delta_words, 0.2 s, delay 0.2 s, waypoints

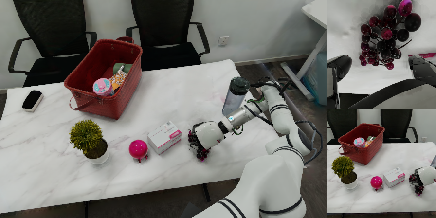R 157 796 468, -24 82 53, -91 1 -42, 88, tips 47 31 151, 47 147 164, 17 89 88, 0 92 82, -18 95 79. Camera 849, 0 79 61, 100 0 0

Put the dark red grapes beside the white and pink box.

R left 2 down 24 tipaway 0 open 5t500501500i500499500
